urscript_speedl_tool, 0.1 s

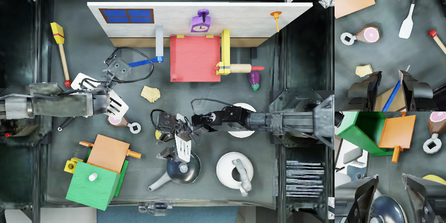R -7 777 -106, -71 56 -41, 2 61 80, 39. L -162 727 63, 0 98 19, -81 -12 58, 35. Camera 868, 2 100 2, 100 -2 0

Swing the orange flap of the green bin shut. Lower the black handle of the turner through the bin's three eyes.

speedl(in_tool([0.012, 0.018, 0.073, -0.24, 0.02, 0.13]), a=5) # right
rq_move(104) # right
speedl(in_tool([0.123, 0.065, 0.069, 0.10, 0.39, 0.23]), a=5) # left
rq_move(122) # left
